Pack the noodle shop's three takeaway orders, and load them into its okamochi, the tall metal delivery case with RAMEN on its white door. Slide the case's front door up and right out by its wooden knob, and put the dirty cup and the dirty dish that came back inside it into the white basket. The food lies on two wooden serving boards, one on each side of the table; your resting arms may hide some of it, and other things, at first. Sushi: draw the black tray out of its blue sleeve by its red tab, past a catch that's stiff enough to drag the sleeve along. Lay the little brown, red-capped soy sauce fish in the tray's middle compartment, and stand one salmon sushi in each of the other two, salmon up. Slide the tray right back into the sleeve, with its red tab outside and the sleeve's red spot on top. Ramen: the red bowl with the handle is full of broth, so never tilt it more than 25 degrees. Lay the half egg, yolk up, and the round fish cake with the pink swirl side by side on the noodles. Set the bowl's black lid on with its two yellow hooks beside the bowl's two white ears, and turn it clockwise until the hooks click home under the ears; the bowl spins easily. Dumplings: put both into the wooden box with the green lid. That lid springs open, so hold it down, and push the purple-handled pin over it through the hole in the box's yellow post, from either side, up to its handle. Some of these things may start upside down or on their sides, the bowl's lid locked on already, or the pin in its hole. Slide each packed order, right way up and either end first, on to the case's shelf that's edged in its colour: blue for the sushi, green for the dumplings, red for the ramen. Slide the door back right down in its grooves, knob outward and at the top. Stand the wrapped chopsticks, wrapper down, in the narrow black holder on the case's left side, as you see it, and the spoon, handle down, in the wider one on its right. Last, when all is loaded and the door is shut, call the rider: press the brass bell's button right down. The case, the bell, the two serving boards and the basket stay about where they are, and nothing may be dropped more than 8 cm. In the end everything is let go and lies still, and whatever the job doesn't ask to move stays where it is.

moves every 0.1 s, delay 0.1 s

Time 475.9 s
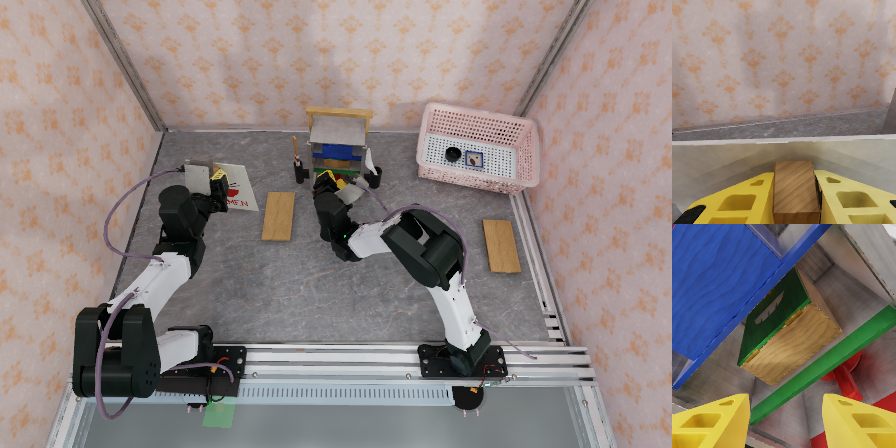C560 R501704403503510599564576490037 L430679389513516598599500487018

R504509491506505530500
R504508492506505530500
R504507492506505530500
R505507492506504530500
R505507492506504530500
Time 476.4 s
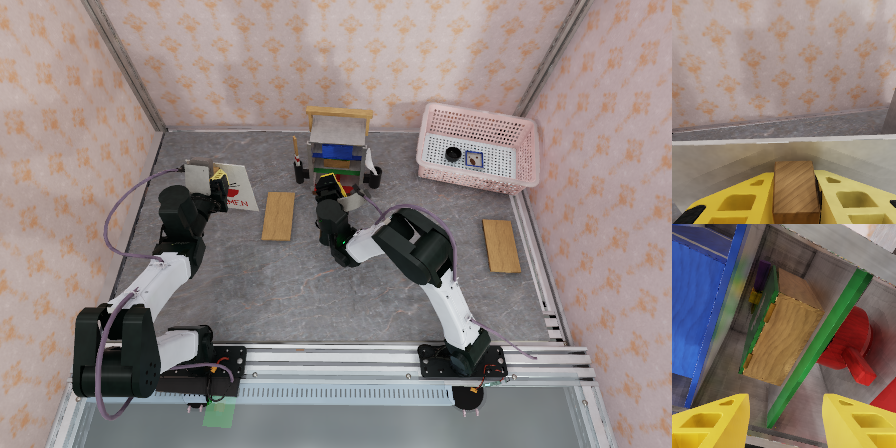C560 R501706403505504600535593494037 L430679389513516598599500487018

R504507492505504529500
R504508492505504529500
R503508492504504524500
R502508493503503519500
R501505494502502513500
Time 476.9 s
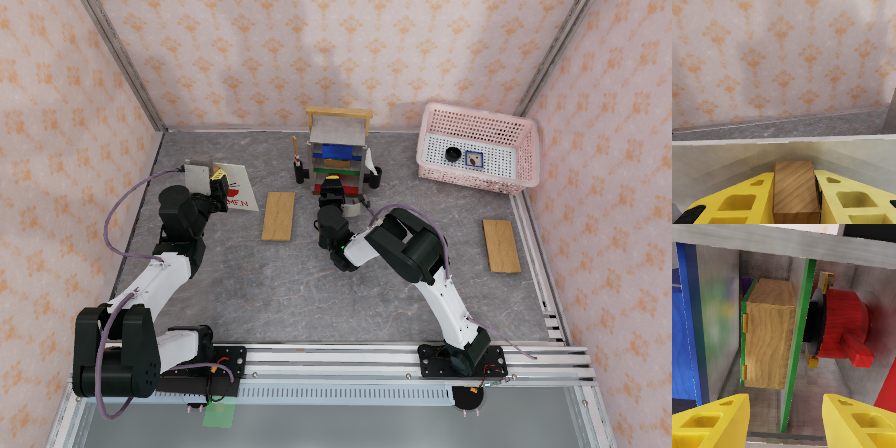C560 R502709402509501600508600498037 L430679389513516598599500487018

R501502494502502509500
R501501495502501506500
R500502495501501505500
R500502495501501504500
R500503495501501503500
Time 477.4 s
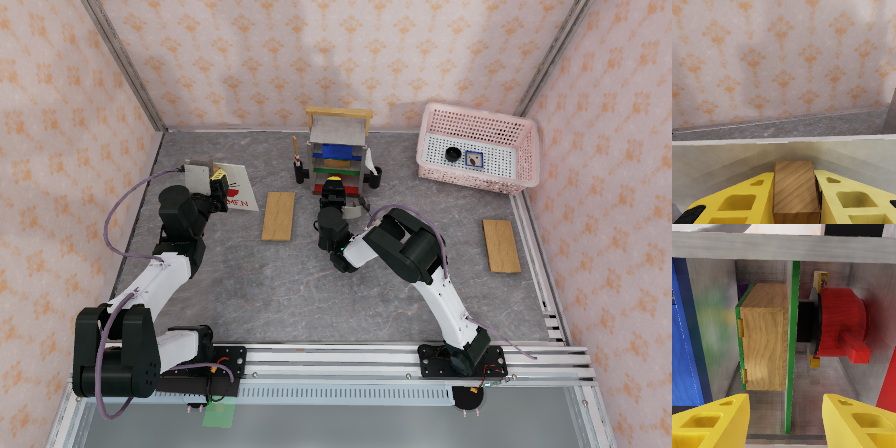C560 R502709402509500600502600500037 L430679389513516598599500487018

R500503495
R501503497
R502502498
R502501499
R501502499
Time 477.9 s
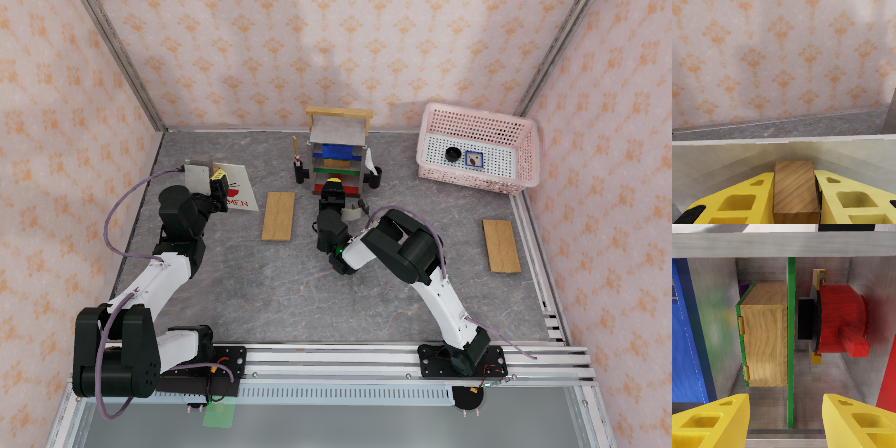C560 R501709401510499599499600501037 L430679389513516598599500487018

R501503499
R501503499
R501503499
R501502499
hold
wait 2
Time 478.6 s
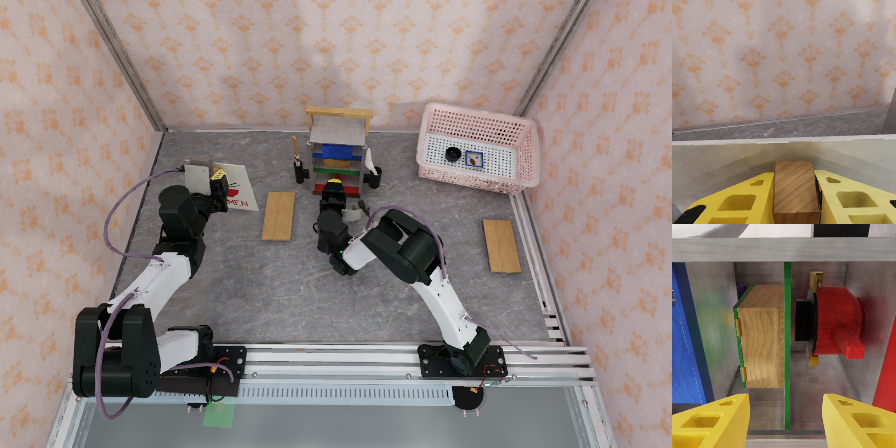C560 R502710401510499599500600501037 L430679389513516598599500487018

hold
R500501506499499499492
R500501511499498499492
R501502517499498499493
R500502522
R500501526
R500500526
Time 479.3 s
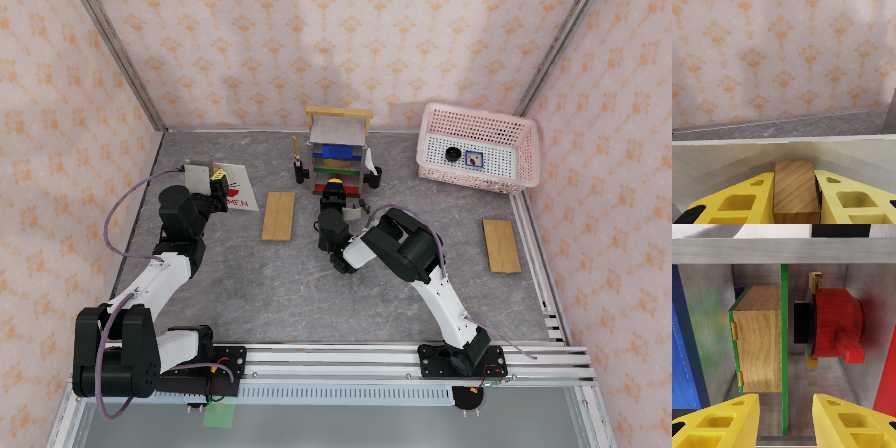C560 R503710404510499599500600501027 L430679389513516598599500487018

R498500522499498499500
R497501517498497498500
R497502516498498498500
R498501516
R499500518
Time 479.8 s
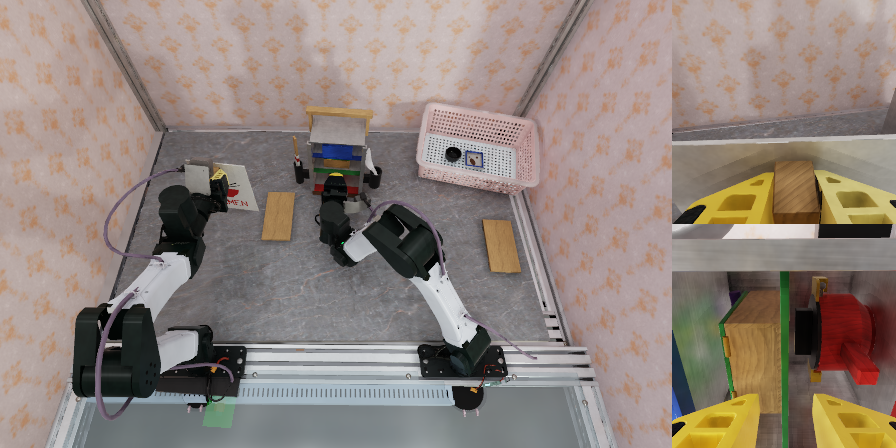C560 R503710408510499599500600501027 L430679389513516598599500487018

R500500518
R500501516
R499501513
R499501511
R498501510
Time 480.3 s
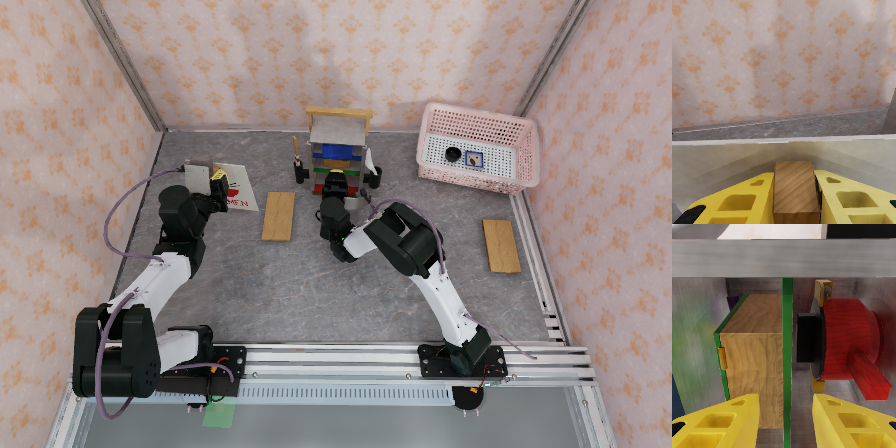C560 R503710410510499599500600501027 L430679389513516598599500487018

R498500510
R499500510
R499500510
R500501508
R500502505
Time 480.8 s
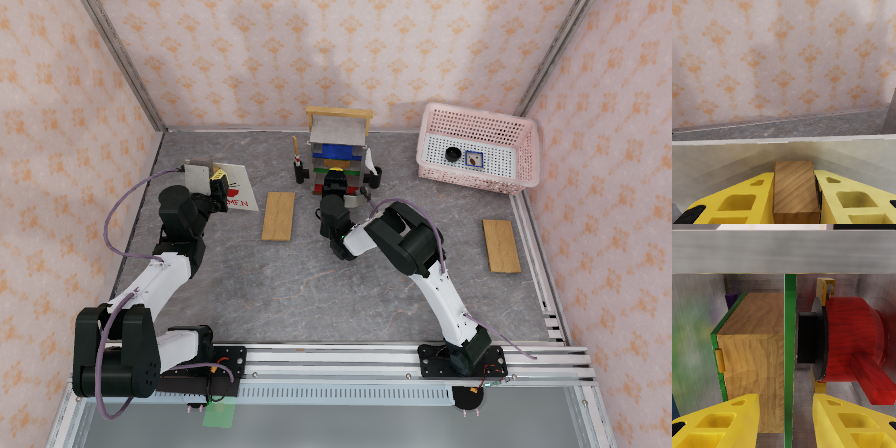C560 R503709412510500600500600500027 L430679389513516598599500487018

R499502501
hold
hold
hold
hold
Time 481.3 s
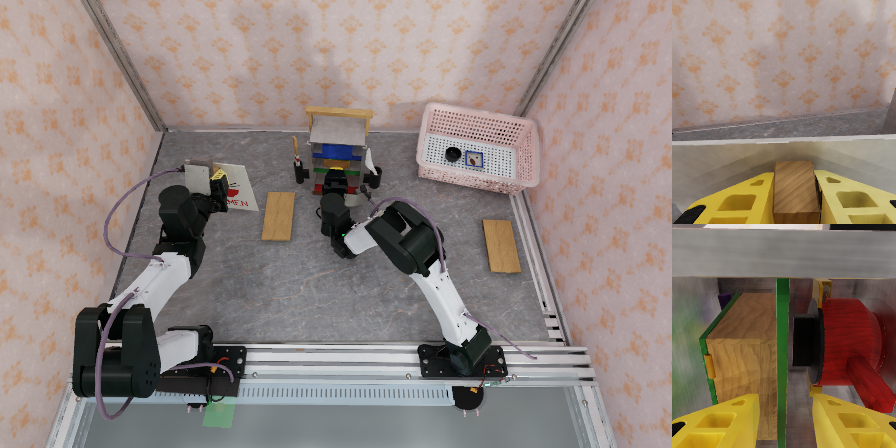C560 R503710413509501600501600499027 L430679389513516598599500487018

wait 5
R500498500501500501473
R500498500501501501473
R500498500501501501491
hold
hold
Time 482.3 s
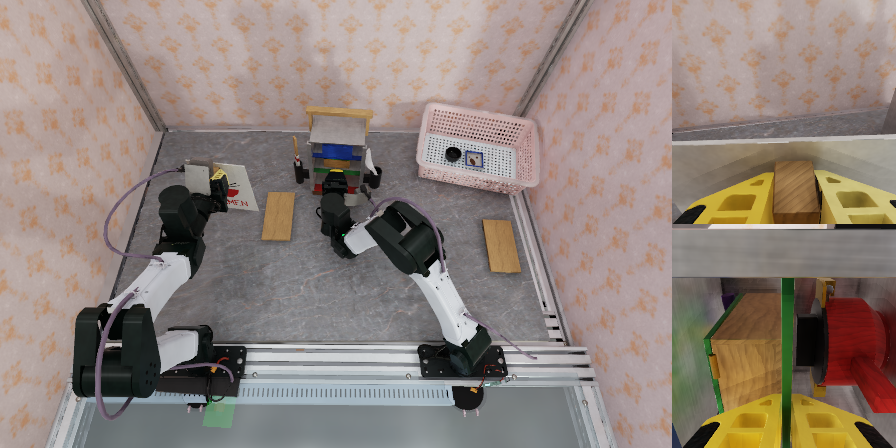C560 R503710413509500600500600500004 L430679389513516598599500487018

hold
R500500497
R500499494
R501499492501501501497
R501499489
R501499486501502501497
R502499484
R502499481
R502499478
R503499476500503500497
R503499474500504500497
R503499472500504500498
R503499470499504500497
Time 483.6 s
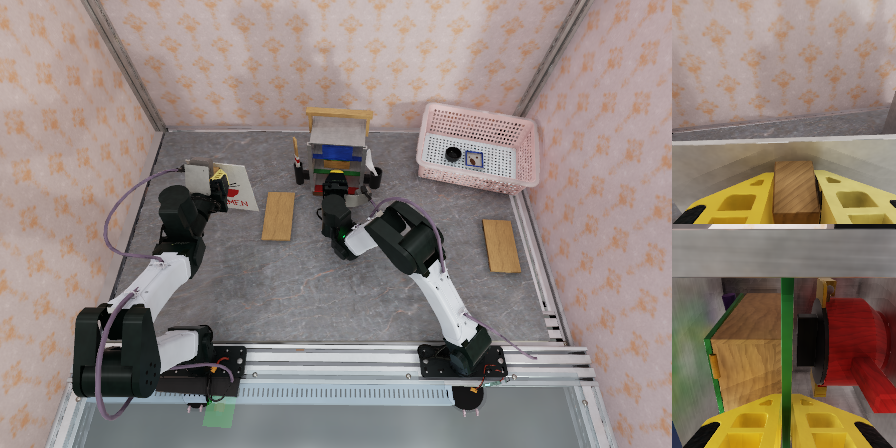C560 R503710412508499600500600501004 L430679389513516598599500487018

R502499469499504500497
R502500469499504500497
R502500472499505500497
R501499474499504500497
R501500476499504500497
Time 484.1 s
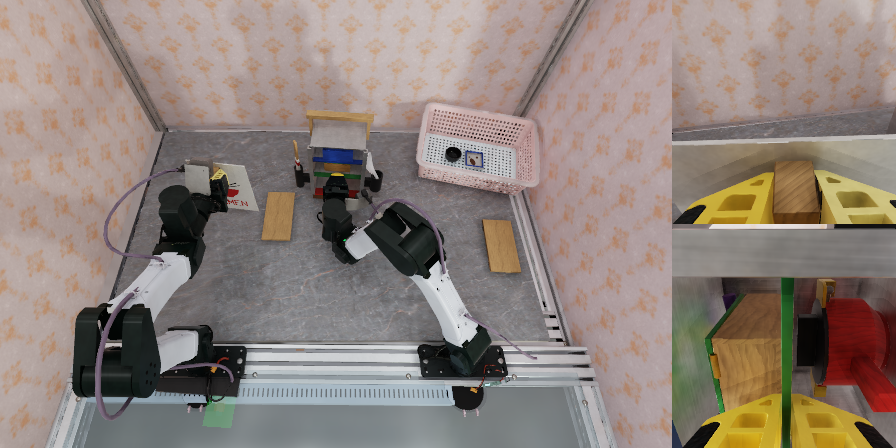C560 R504710409509499600500600501004 L430679389513516598599500487018

R501500476499504500497
R501499476499504500497
R501500476499504500497
R501500476499504500497
R501499476499504500497
R501499476499504500497
R501500477499504500497
R501499477499504500497
R501499477499504500497
R500500476499503500497
R501499477499504500497
R501500477499504500497
R501500477499504500497
R501499477499503500497
R500500500500500500497
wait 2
R499499498
R499500498
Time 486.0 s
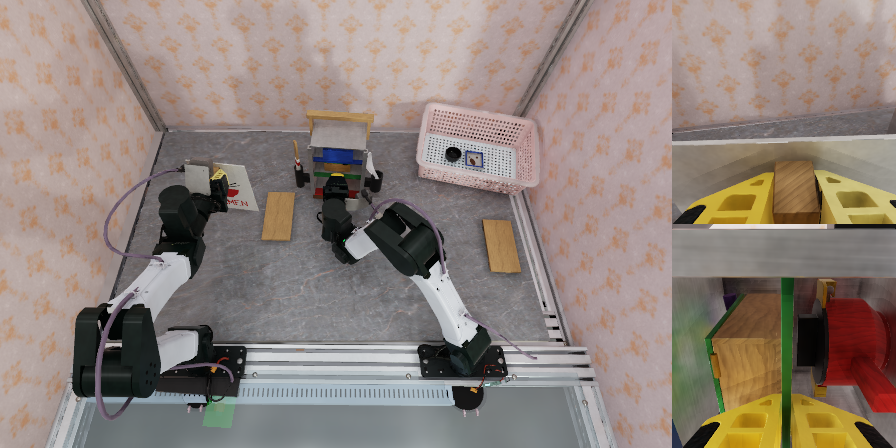C560 R504710409509499600500600501004 L430679389513516598599500487018

R499499496
R500498493
R500499490
R500499487
R500499484
R500499481
R500499478
R501499475
R501499473
R501499471
R500498470
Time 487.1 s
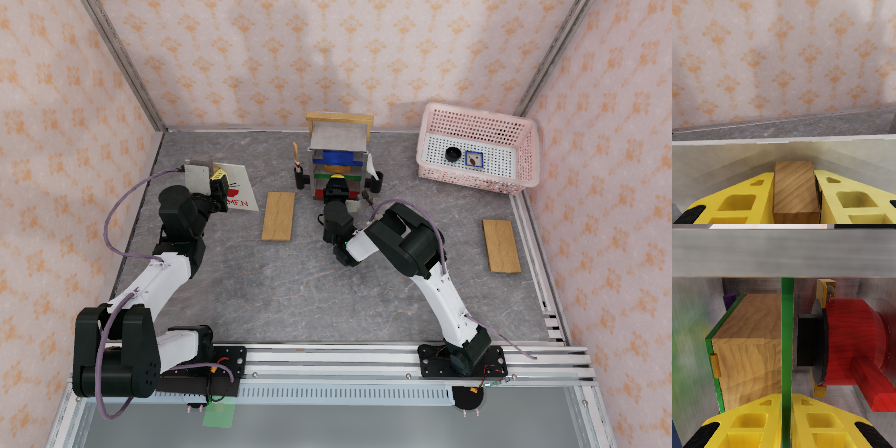C560 R504710407507498600500600502004 L430679389513516598599500487018

R500498470499503501497
R500498469499503501497
R499498469
R498498468
R498499468499501500497
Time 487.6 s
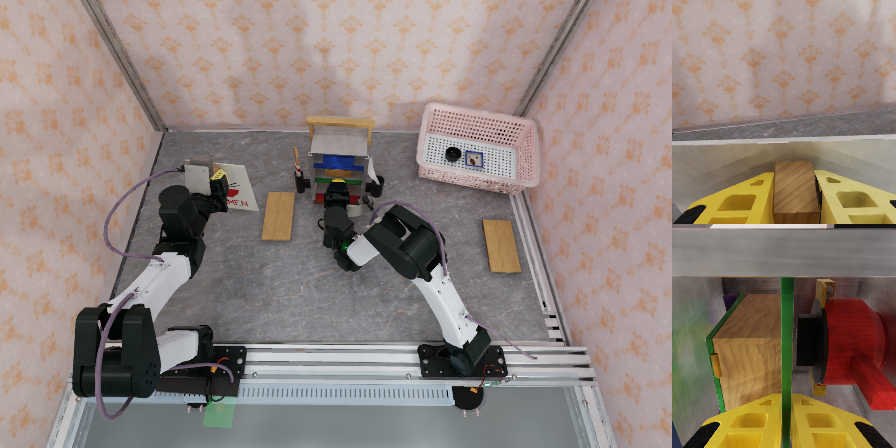C560 R504710404508498600500600502004 L430679389513516598599500487018

R497499471
R497498475
R497499482
R497500487
R497500490
R497500493
R497500496
R497500496
R497500498
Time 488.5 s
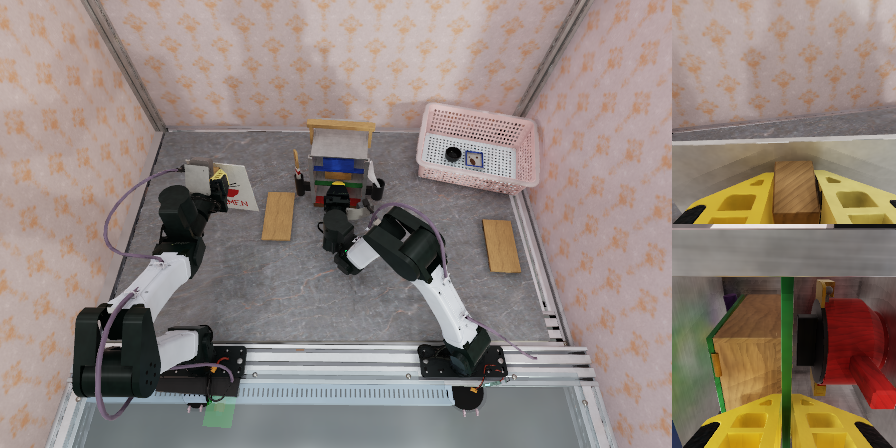C560 R504710402509498600500600502004 L430679389513516598599500487018

R497500500
R498500503
R497500503
R497500503
R497500503
R497500503
R497500503
R497500503
R497500503
R497500503
R497500503
R497500503
R497500503
R497499503
R497500503
R497500503500500500527
R497500503500500500527
R498500502499500500519
R501502500
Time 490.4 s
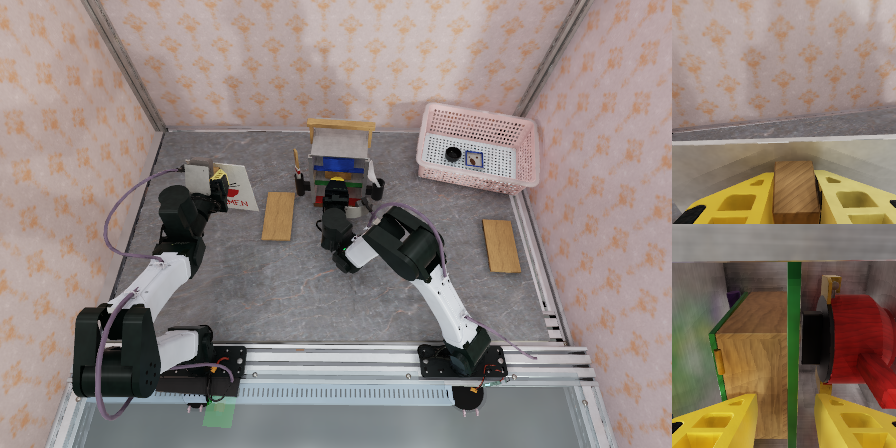C560 R503709403509498600499600502029 L430679389513516598599500487018

R501503499
hold
R502499494500501500500 L502500500498497500490
R502497488501502501500 L505500499497495499490
R502497478 L514492499496494498490
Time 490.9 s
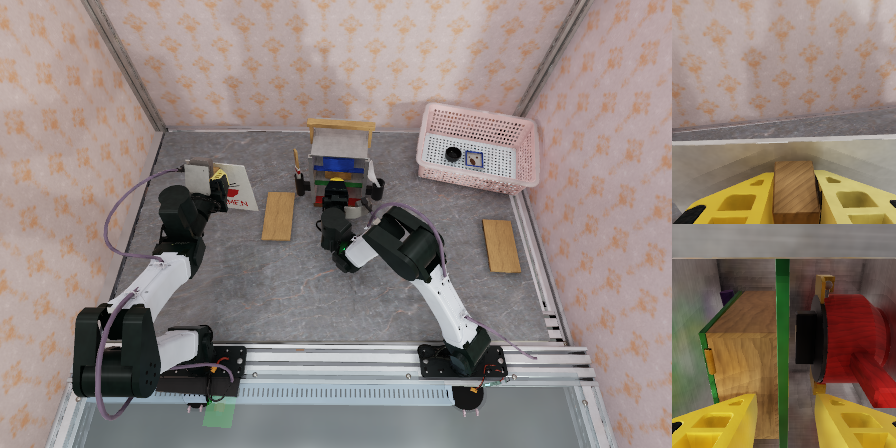C560 R503710403509499600500600501029 L431680389512516598599500488018

R503496469 L523482500497494497490
R503492466501502503500 L528470501499494497490
R503486468503502504500 L528465501500494497490
R504478475504502506500 L519472500499493497490
R504474480505502507500 L519476499498493498490
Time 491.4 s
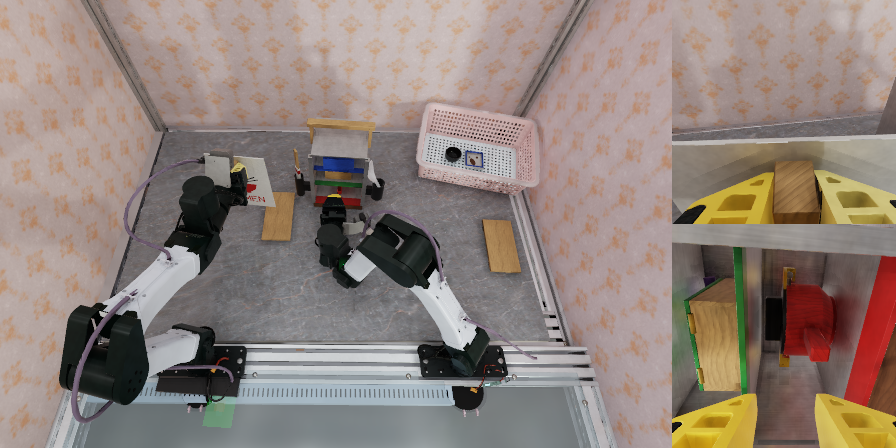C560 R502716391508503600506600496030 L445671389513517598599498488018

R504475482505502507500 L520478499498493498490
R504476484505502506500 L521480500498494498490
R504479488504502506500 L522480502498495498490
R505479492504502506500 L523483503496494498490
R505478496504502507500 L522486502496495499490
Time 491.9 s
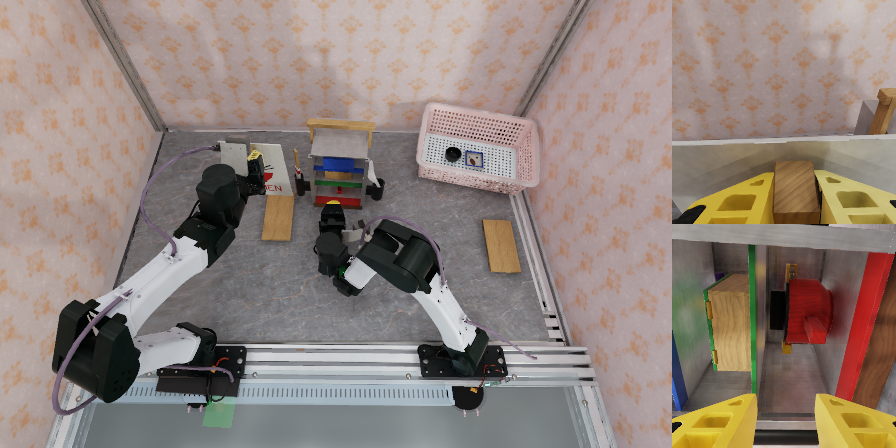C560 R501715387508503600505600497030 L457661389511515598599495490018

R505478496504501506500 L525484501497495499490
R505479496504501506500 L525484501496495499490
R505480496504501505500 L523486502496495499490
R503482497504501505500 L524484502496495499490
R501488498503501504500 L525484502496495499490
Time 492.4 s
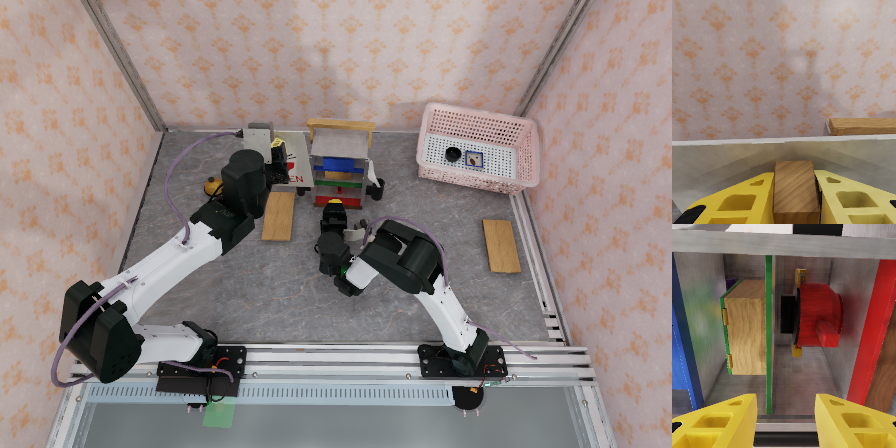C560 R503711387509501600501600499030 L469651389511515598599492490018

R500496498 L523487501496496500490
L525486501496496500490
L525486501496495501490
L524488501496496501490
L526488500496496501490
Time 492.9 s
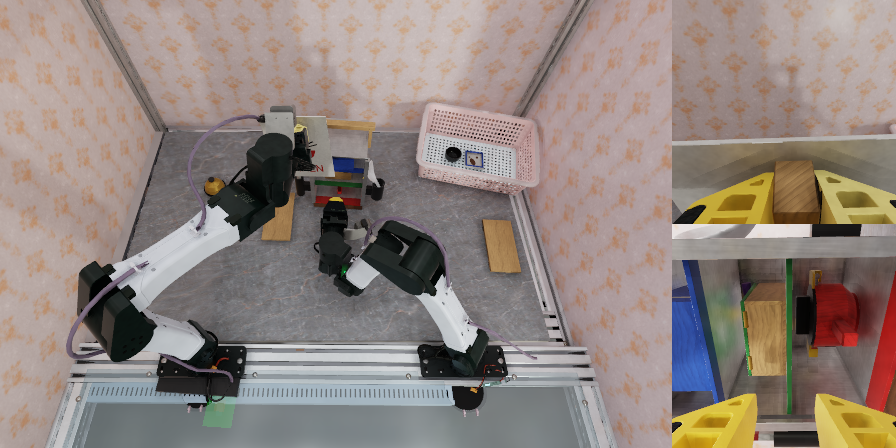C560 R503709386510499600499600501030 L482642390511515598599489490018

L526488500496496501490
L525489501496496501490
R500500500499498495521 L526488500496497501490
R501499500499496491521 L526488501497497501490
R501498501499494489511 L528487501497498501490
